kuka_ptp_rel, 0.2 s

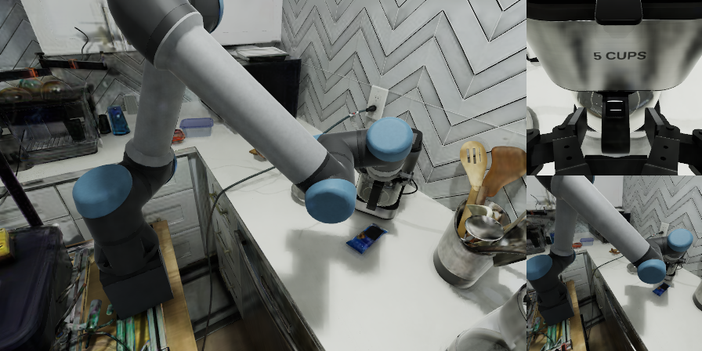R joints -222 -66 106 -145 -47 -68, 661 -190 166, 59 37 -71, 53 -85 0, 50. Camera 98 -566 570, 39 73 -56, 89 -46 1

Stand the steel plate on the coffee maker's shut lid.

PTP_REL {A1 -0.80, A2 -1.29, A3 0.17, A4 1.84, A5 0.19, A6 -1.06}
GRIP(49.7)
